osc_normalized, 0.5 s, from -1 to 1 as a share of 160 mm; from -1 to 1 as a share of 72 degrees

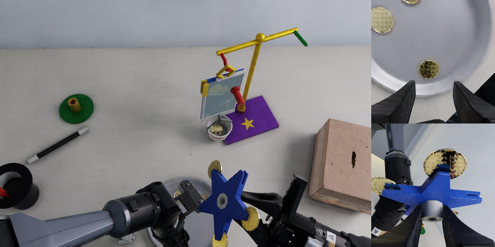R 139 -73 333, 37 91 18, 72 -40 57, 24. L 140 44 66, -4 -4 -100, -81 -59 6, 45. Camera 2 -2 862, 47 2 -88, 2 -100 -1

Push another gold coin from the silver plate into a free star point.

[0.000, 0.000, 0.000, 0.000, 0.000, 0.000, 0.77, -0.010, 0.000, -0.028, 0.011, -0.002, -0.022, 0.09]
